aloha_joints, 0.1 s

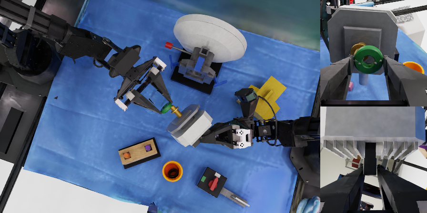R joints -3 17 62 -26 -89 82, -85 -78 178, -42 89 19, 16 28 -95, 12. L joints 10 -7 52 -132 47 148, -42 43 215, -40 -90 -15, -91 41 -1, 32. Camera -185 8 911, 19 6 -98, 31 -95 0
[0.173, -0.125, 0.904, -2.301, 0.819, 2.587, 0.46, -0.046, 0.293, 1.077, -0.454, -1.554, 1.427, 0.17]

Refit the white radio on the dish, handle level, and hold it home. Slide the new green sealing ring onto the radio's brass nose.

[0.193, -0.116, 0.894, -2.271, 0.828, 2.571, 0.00, -0.046, 0.293, 1.077, -0.455, -1.554, 1.427, 0.00]
